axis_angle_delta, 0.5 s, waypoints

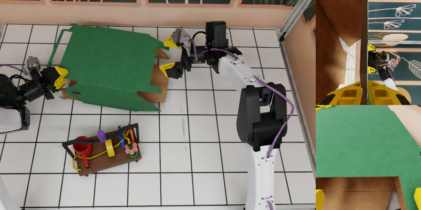R 544 -79 121, 18 93 -31, 98 -19 1, 92. L 471 242 124, 58 -82 0, 1 0 100, 3. Camera 1 -4 859, 44 -5 -90, -3 -100 5

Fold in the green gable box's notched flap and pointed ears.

right position: 0.4 3.4 -4.9; rotation: -0.27 0.92 -0.30 1.7; gripper: 9.2
left position: 0.0 0.0 0.0; rotation: -0.32 0.56 0.76 0.1; gripper: 0.0
